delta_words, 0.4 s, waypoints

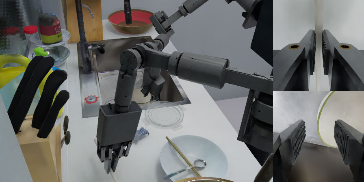R 61 778 1010, -8 91 40, -61 -36 71, 36. L -73 593 461, -19 98 -9, 87 20 44, 7. Camera 676, 0 59 81, 100 0 0

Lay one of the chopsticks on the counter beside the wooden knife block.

R right 0 tipaway 0 open 1 L left 41 down 44 near 9 tipnear 1 cw 5 tipleft 2 close 7
